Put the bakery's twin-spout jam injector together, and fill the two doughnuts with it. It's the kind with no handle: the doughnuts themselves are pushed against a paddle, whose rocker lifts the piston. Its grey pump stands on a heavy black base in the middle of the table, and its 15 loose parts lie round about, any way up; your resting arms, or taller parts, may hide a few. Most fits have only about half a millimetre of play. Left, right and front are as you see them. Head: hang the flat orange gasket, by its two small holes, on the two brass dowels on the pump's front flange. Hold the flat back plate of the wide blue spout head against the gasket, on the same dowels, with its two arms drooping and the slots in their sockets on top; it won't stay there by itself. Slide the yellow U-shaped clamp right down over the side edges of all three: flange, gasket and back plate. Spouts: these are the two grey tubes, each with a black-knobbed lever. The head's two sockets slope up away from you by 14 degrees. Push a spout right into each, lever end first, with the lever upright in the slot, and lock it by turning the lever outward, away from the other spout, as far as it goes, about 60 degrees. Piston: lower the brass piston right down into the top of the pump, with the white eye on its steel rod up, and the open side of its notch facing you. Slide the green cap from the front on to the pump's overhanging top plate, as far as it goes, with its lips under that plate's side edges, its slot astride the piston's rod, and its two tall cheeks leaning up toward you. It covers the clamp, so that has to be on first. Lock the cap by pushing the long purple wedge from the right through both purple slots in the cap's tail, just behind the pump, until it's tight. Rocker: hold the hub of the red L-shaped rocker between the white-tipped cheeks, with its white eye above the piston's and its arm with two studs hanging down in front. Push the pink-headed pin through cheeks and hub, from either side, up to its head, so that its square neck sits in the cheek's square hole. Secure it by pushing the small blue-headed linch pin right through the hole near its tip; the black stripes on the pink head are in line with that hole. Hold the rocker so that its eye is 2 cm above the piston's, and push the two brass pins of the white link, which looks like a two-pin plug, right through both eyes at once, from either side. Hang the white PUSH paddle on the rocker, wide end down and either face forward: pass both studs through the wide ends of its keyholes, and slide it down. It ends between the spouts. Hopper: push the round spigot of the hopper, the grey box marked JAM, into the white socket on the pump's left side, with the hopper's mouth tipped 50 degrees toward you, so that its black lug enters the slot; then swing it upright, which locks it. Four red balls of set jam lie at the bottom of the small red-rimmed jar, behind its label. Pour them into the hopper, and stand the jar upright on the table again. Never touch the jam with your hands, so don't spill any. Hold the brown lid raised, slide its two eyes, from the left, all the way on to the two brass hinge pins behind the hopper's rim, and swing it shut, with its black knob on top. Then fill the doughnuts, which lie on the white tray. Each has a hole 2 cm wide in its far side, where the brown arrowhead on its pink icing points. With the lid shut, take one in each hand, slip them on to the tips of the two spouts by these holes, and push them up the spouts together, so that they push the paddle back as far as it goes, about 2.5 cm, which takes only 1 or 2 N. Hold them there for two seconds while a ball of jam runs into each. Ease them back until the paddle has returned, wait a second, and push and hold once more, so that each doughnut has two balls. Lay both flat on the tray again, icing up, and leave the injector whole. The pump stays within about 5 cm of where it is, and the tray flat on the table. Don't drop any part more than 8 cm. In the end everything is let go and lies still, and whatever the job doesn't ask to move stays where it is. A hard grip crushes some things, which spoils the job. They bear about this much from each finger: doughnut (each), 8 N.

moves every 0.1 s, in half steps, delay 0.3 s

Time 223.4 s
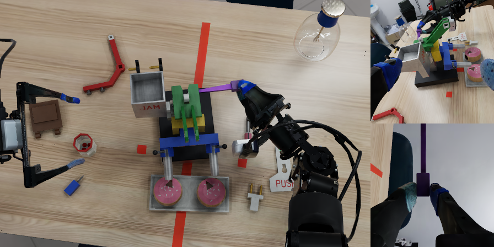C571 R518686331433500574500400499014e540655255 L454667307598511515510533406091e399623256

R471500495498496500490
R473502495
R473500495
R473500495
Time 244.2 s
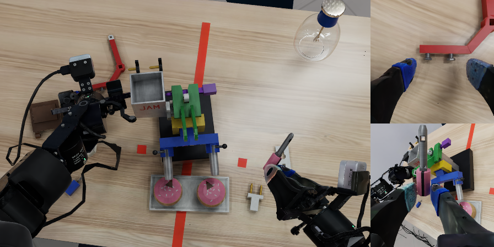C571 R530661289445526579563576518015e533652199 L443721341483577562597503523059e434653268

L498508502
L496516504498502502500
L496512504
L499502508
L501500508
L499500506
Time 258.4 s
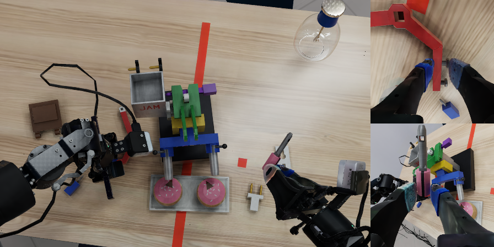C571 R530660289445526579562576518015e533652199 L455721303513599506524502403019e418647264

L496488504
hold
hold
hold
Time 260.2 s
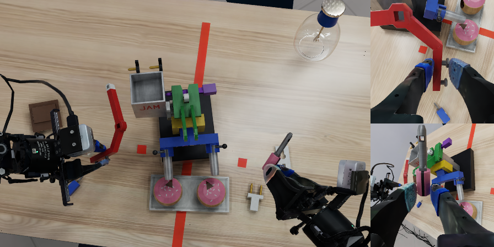C571 R530660289445526579562576518015e533652199 L458690301575563521522506403019e398625251

L563484489506508461490
L573490488503508459490
L579492485503508459490e531552523
L579494483503508459490e535552526
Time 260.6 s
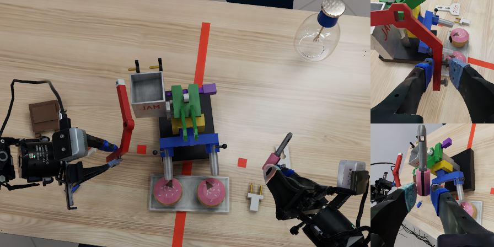C571 R530660289445526579562576518015e533652199 L467683299590540519519506402019e399627251

L551494488501508476490
L554490494503506475490
L559492489505506471490
L557494487501506474490
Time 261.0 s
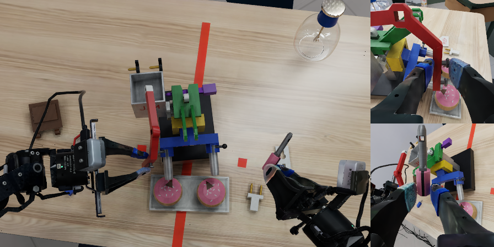C571 R530660289445526579562576518015e533652199 L482682296598516515515503401019e405637254

L549498488499504478490
L541500493502504480490
L539500491500504484490
L534500494500504486490
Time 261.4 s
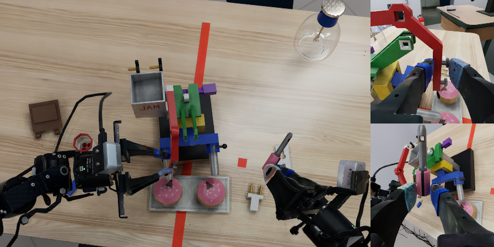C571 R530660289445526579562576518015e533652199 L491681295599499513513503401019e411644256

L525498493501502488490
L516500496501502494490
L508504497
L504512502
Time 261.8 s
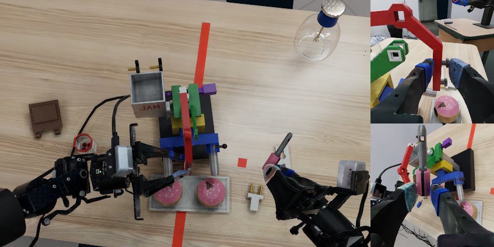C571 R530660289445526579562576518015e533652199 L498681294599489511512503401019e416649257

L504514502
L504510502
L504508500
L502506498
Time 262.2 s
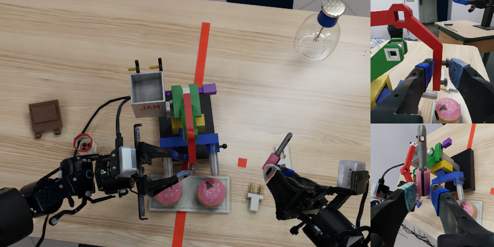C571 R530660289445526579562576518015e533652199 L499682295599487511512503401019e419650258

L502504498
hold
L504500498
L504500496
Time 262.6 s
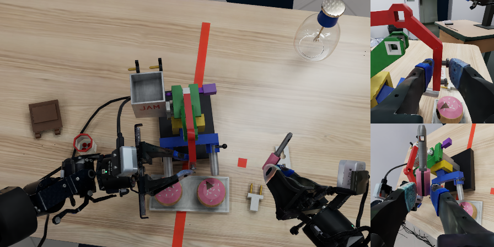C571 R530660289445526579562576518015e533652199 L499684295598487511512503401019e420651259

L502500496
hold
hold
hold
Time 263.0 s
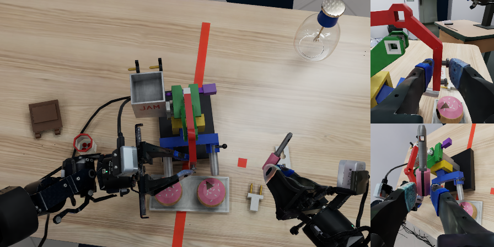C571 R530660289445526579562576518015e533652199 L500684295598487511511503401019e420651259

hold
L500504500
L500508502498500500490
L500506502
L500504502
L500504502
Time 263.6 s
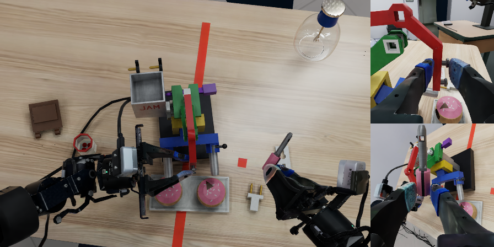C571 R530660289445526579562576518015e533652199 L500685295599486511511503401019e421652259

L500506502
L500506502
L500508504
L500508504
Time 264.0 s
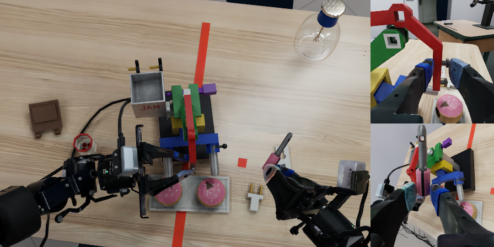C571 R530660289445526579562576518015e533652199 L499686296599487511511502401019e421652259

L500508504
L500504502
hold
hold
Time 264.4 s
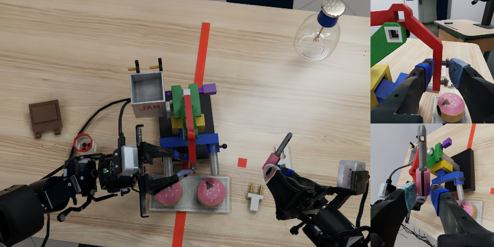C571 R530660289445526579562576518015e533652199 L499687296599487511511502401019e423652260

hold
L500504502
L500510504
L500510504
L502510504
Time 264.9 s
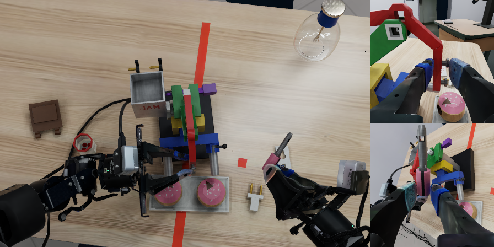C571 R530661289445526579562576518015e533652199 L499688296599487511511502401019e423653260

L500510504
L500510502
L502506502
hold
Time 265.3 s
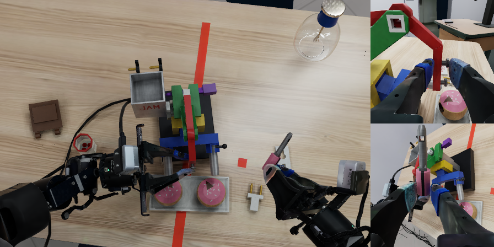C571 R530661289445526579562576518015e533652199 L499690297598487511511502401019e425653261

hold
hold
hold
R495502509502492486490
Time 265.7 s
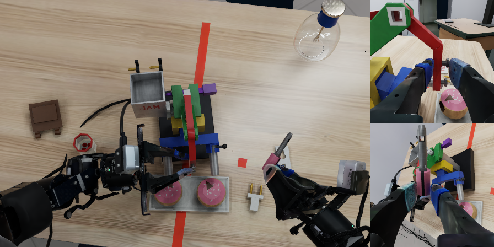C571 R530661289445526579562576518015e533652199 L500691298598487511511502401019e426654261

R488506519505484473490
R483504524507478469490
R483502524508478467490
R484504522508478467490
R482502520510478467490
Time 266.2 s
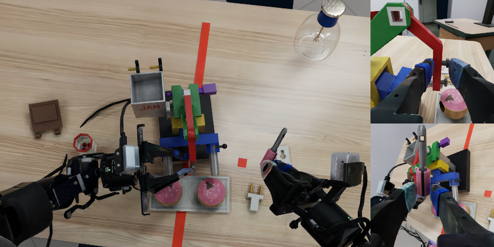C571 R529661292443531577569569523015e535653202 L500691298598487511511502401019e426654261

R484504520510478467490
R484504520508478467490
R486506520508478467490
R488506517508478467490
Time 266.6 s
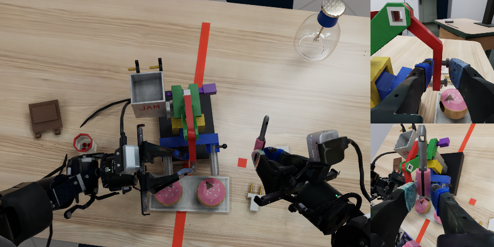C571 R525662297441540570578550537015e540655208 L500691298598487511511502401019e426654261

R490506515508480467490
R492508515508480467490e537492526
R491508513508478467490e541488525
R491508513510478467490
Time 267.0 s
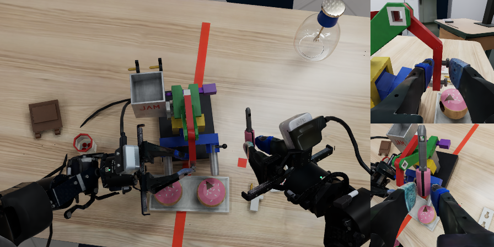C571 R522662301442550564581528551015e545656215 L500691298598487511511502401019e426654261

R493510513510480469490
R495510513508480469490
R497510510508480467490e541478525
R497510510510480467490e547474523
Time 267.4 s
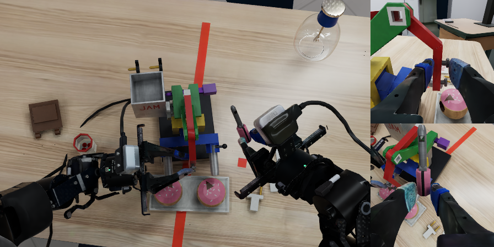C571 R519664303446559560577505563015e551655220 L500691298598487511511502401019e426654261

R501512508510480467490
R499512506510480469490
R501512506510480469490
R501510506508478469490e539470524
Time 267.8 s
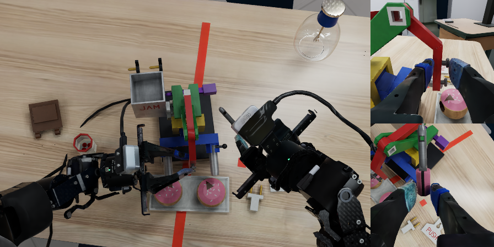C571 R518666305453567557566484573015e557652225 L500691298598487511511502401019e426654261

R505510507510478469490e545462525
R511514507510480467490
R506516503508480469490
R507512505510478469490e522476520
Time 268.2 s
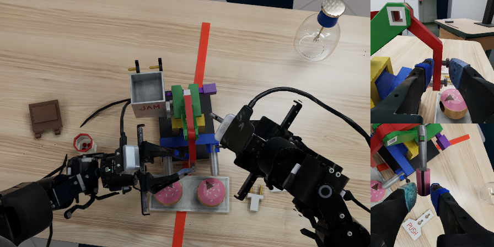C571 R517667306460572556549465580015e561649230 L500691298598487511511502401019e426654261

R508512503508478469490e529468521
R513514505508480469490
R511514505510480469490
R508514503510480469490
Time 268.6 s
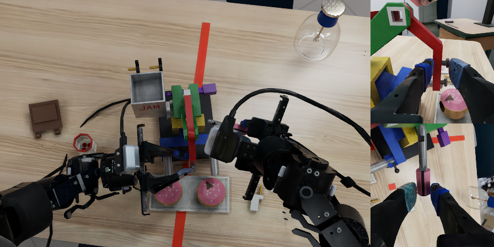C571 R517670307468576557527450582015e565645233 L500691298598487511511502401019e426654261

R502512502507482473490e516476520
R496510500505484477490e517474524
R496506500504490485490
R492502499
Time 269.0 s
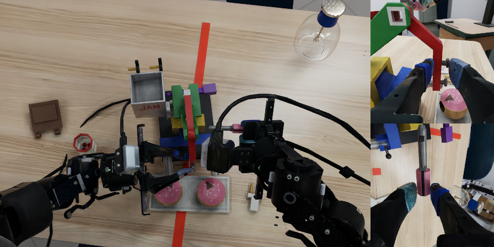C571 R517673307477577559504440580015e567642236 L500691298598487511511502401019e426654261

R488500499
R490500499e506486517
R492500499e510480519
R498498500
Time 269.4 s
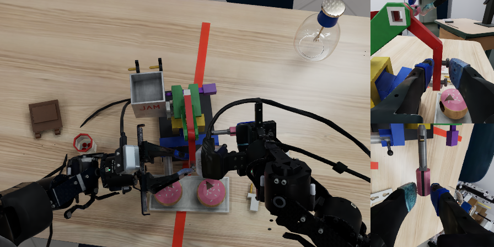C571 R516674307480578559494439579015e569640239 L500691298598487511511502401019e426654261

hold
R498498498
Re507488509
Re507486509
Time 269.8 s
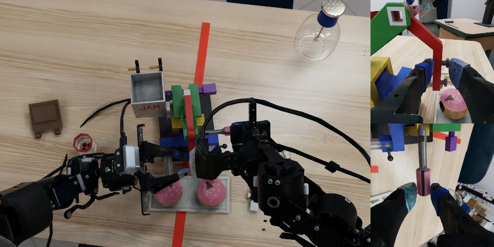C571 R514674307480578559494439579015e569638242 L500691298598487511511502401019e426654261

hold
hold
hold
hold
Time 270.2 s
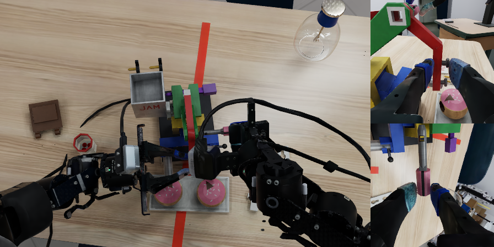C571 R514674307479578559494439579015e570637243 L500691298598487511511502401019e426654261

hold
hold
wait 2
R498502500
R496504500502500502490
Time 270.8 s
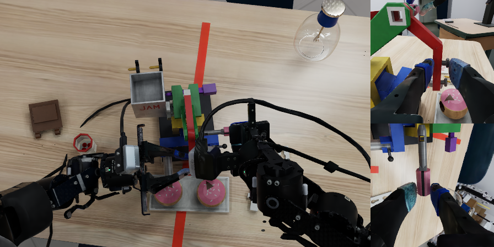C571 R514674307480578559494439579015e570637243 L500691298598487511511502401019e426654261

R494504501
R492502501
R492502499e500494514
R492502499e502492516
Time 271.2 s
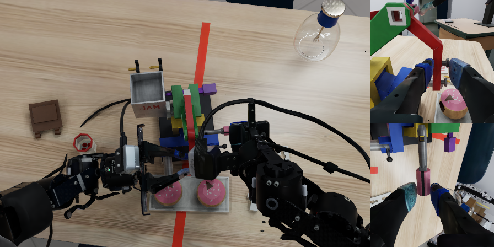C571 R514674307480577560494438578015e570637243 L500691298599487511511502401019e426654261

hold
hold
hold
hold
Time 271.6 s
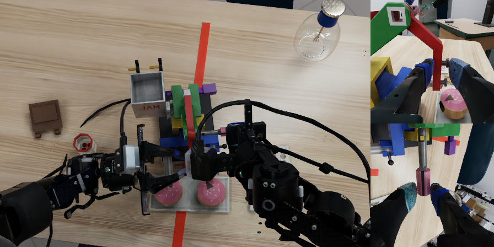C571 R512674307479577560494438578015e570636245 L500691298599487511511502401019e426654261

R494500499
R490500499
R486500498
R481500496
R477498497500496504490
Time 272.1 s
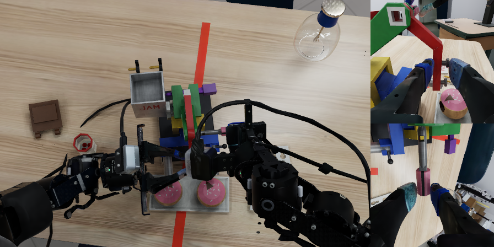C571 R513674307481577560494438578015e570636245 L500691298599487511511502401019e426654261

R475498497501496506490
R475498497499496506490
R477498495499494508490
R477498495499494508490
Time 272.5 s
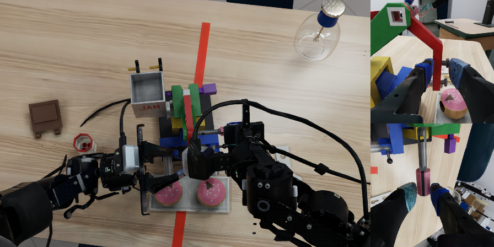C571 R512674307483577561494437578015e569637246 L499691298598486511511502401019e426654261

R479498496499494506490
R481498496499496506490
R483498496501496506490
R496500498
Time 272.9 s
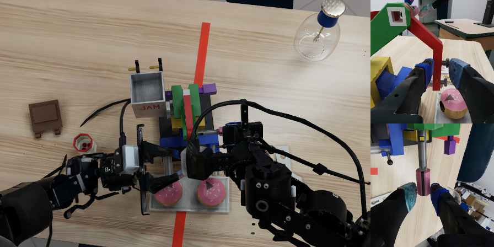C571 R512674307483577561494438578015e569637246 L499691298598486511511502401019e426654261

hold
hold
hold
R494498499
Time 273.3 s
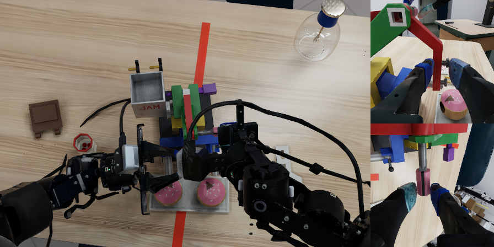C571 R509674307479577561495437578014e568638247 L499690298598486511511502401019e426654261

R488500497
R484500498500502500490
R482500498
R482500498
R482500498502502500490
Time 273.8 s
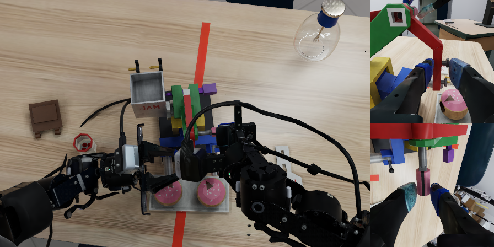C571 R508674306480577561495437578014e568639247 L499690298598486511511502401019e426654261

R488500499
R496500498
hold
hold
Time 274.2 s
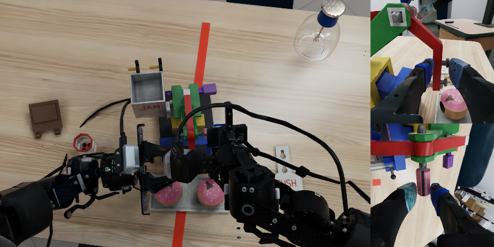C571 R505674306480577561495437577015e565641249 L500691298598486511511502401019e426654261

hold
R500500500500500498514
R500500500500500498512
R502502502500500498509
R508504503
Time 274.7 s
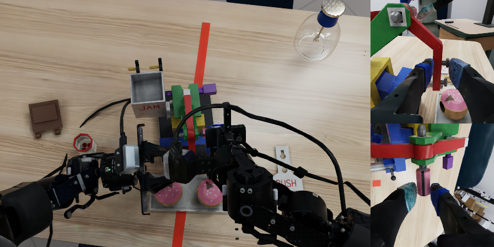C571 R505674306480576562496437577016e565641249 L500691298598486511511502401019e426654261

R508504503
R504504502
R510504503516504500500
R517504504532504500500
R509508493534502502500
R499506494535500504500
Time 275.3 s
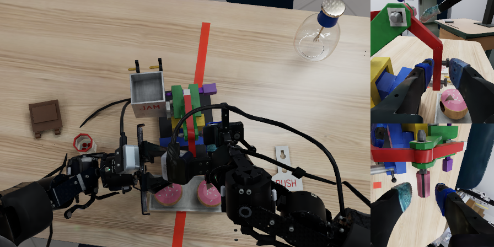C571 R504673306479574564496434575026e565642248 L500691298598486511511502401019e426654261

R497506494535498504500e496520450
R504510496534500502500e492522447
R504508496535504506500
R498504500537502506500
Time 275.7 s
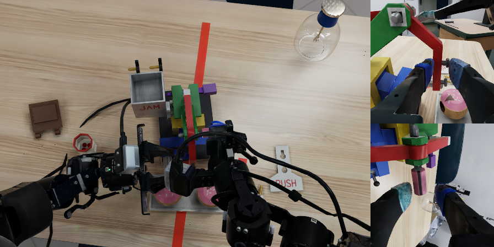C571 R505673306479554582498416554026e566643242 L500691298598486511511502401019e426654261

R494506499535500504500
R498508498535500504500e474526467
R502508498520500502479e481520472
R508510499504504500479
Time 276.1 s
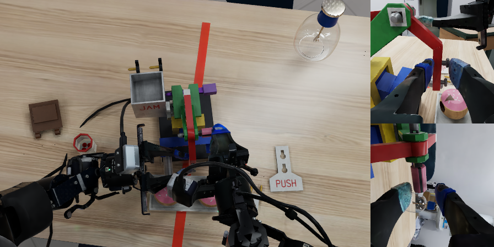C571 R505672306479528594501404529026e564646234 L500691298598486511511502401019e426654261

R504500504502502500490
R502500504500502500490
R502500504500502500490
R505500506486500498490
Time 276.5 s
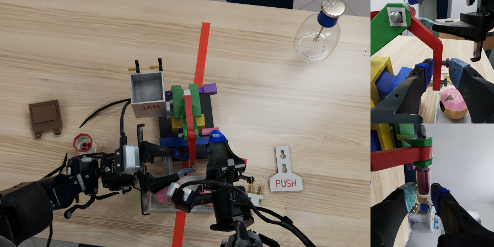C571 R505674304477516596503402517015e561649231 L500691298599487511511502401019e426654261

R507502505469500495490
R504500504463500496490
R504500504463500496490
R504502504463500494490
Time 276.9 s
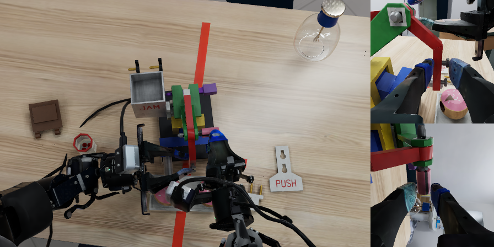C571 R505673305478523595502403524015e562649231 L500691298598486511511502401019e426654261

R504502504463500494490
R504502504463500496490
R504502504463500496490e486510520
R504502504463500496490e483512524
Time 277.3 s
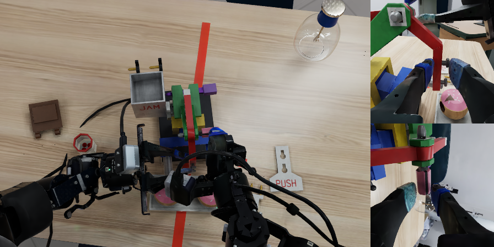C571 R504673305478547585499412548015e564647234 L500691298598486511511502401019e426654261

R502502502465502496490
R502502504479502496490
R505500506e502496514
R504502502e507492507
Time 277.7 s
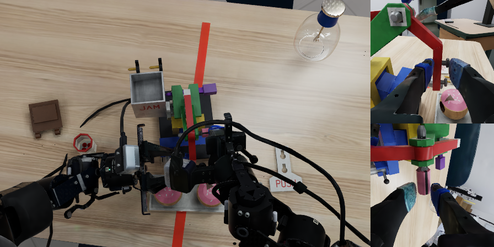C571 R504674306479569569496429570015e562648238 L500691298598486511511502401019e426654261

R502502504
R502502504
R502502504
R504502504
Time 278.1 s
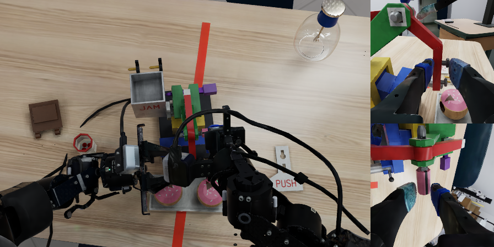C571 R504674306479573565496433574015e561648241 L500691298598486511511502401019e426654261

R504502504
R502500504
R502500504
R502502504
R502502504
R502502504
R502500504490502497490
R502500502479502494490
R502500502475504493490
R502498500473504493490e494482553
R502498500473502493490e501470560
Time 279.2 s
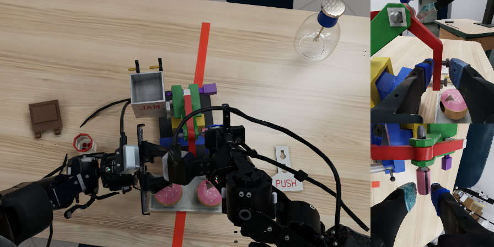C571 R504674306480577561495437578015e560648244 L500691298598486511511502401019e426654261

R502496502477500493490
R498496502487500493490
R490498503
R488500499e506478521
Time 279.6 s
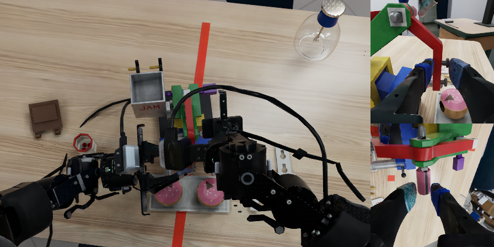C571 R505674306485588545495454589015e558646253 L499691298599487511511502401019e426654261

R488500499e511472525
R492498501
R496498500
hold
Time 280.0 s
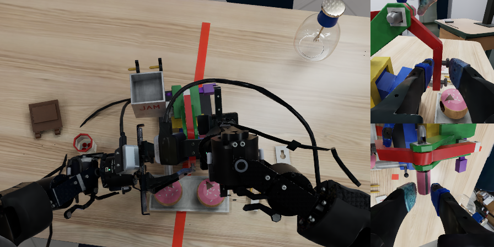C571 R503674306487590541494458590015e557644257 L499691298598486511511502401019e426654261

hold
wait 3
R498500500500500502519
R498500500500500502519
R500500500502500500513
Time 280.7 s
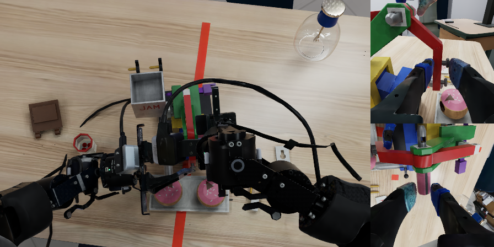C571 R502674306487590541494458590015e558642259 L499691298598486511511502401019e426654261

hold
hold
hold
hold
